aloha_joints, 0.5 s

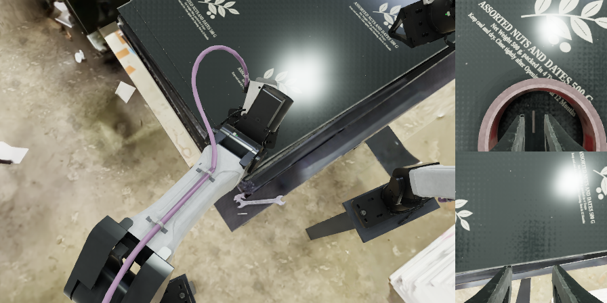R joints -12 74 90 -80 -6 -11, 272 -349 301, 45 2 -89, 2 -100 -1, 29. L joints -59 103 75 -25 -15 -19, 278 -65 139, 52 -36 -78, -58 -82 -1, 14. Camera 25 106 814, 29 -12 -95, -39 -92 0
[-1.027, 1.803, 1.301, -0.429, -0.261, -0.325, 0.16, -0.210, 1.295, 1.571, -1.388, -0.113, -0.199, 0.33]

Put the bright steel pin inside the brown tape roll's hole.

[-1.121, 1.640, 1.262, -0.584, -0.365, -0.453, 0.17, -0.210, 1.295, 1.571, -1.388, -0.113, -0.199, 0.34]
